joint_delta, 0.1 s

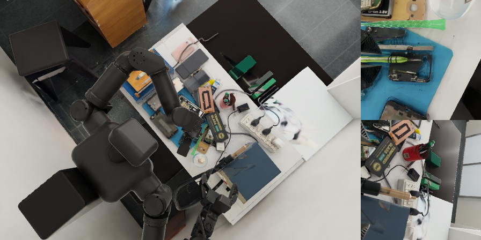R joints 74 -42 -131 -148 -132 66 -1, 263 -323 273, 76 25 -60, 30 -95 -2, 103. L joints 72 173 77 -118 22 42 -68, 289 -99 39, 0 0 -100, -43 90 -1, 16. Camera 190 -130 1224, 8 10 -99, 77 -64 0

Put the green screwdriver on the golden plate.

L502502499502500501500501
